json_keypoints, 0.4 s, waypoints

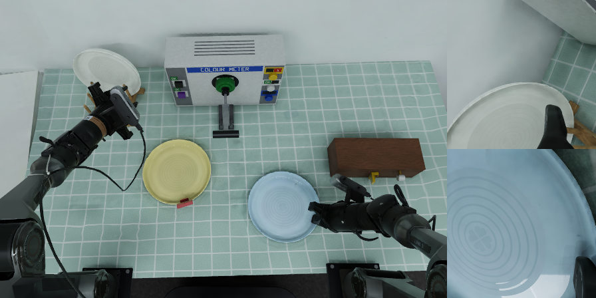R 155 -224 18, 14 37 -92, -35 -85 -39, 2. L 429 244 165, 83 -29 -48, -56 -39 -73, 39. Camera 3 -5 858, 38 2 -92, 0 -100 -2
{"right": {"points": [139.2, -268.3, 128.2, 159.3, -214.4, 22.3, 151.7, -233.1, 13.6]}, "left": {"points": [328.9, 278.2, 221.7, 412.2, 231.9, 143.0, 445.1, 255.3, 186.3]}}

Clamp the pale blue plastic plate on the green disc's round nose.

{"right": {"points": [144.5, -267.7, 159.2, 167.0, -217.0, 52.4, 160.6, -234.3, 44.7]}, "left": {"points": [295.3, 225.9, 234.7, 372.7, 188.9, 145.7, 408.7, 206.0, 189.8]}}
